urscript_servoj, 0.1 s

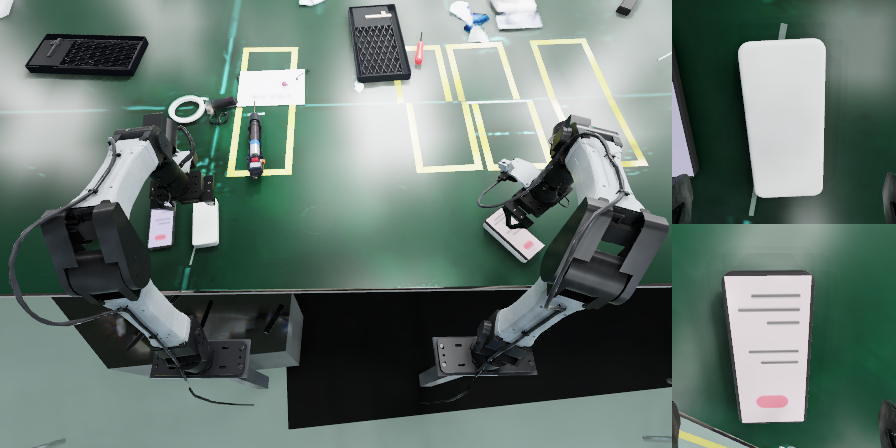R joints -21 99 80 -70 0 -58, 295 -425 108, 2 -1 -100, 61 -80 2, 98. L joints 7 100 80 -64 0 0, 338 350 102, 9 0 -100, 12 -99 1, 92. Camera -113 -7 848, 46 2 -89, -1 -100 -2
servoj([-0.3707, 1.7262, 1.3887, -1.2153, -0.0003, -1.0197]) # right
rq_move(0) # right
servoj([0.1157, 1.7536, 1.3950, -1.1219, 0.0024, -0.0023]) # left
rq_move(17) # left

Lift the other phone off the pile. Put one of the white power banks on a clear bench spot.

servoj([-0.3734, 1.7351, 1.3885, -1.2406, 0.0065, -1.0307]) # right
servoj([0.1138, 1.7816, 1.3878, -1.1145, -0.0015, -0.0320]) # left
rq_move(16) # left
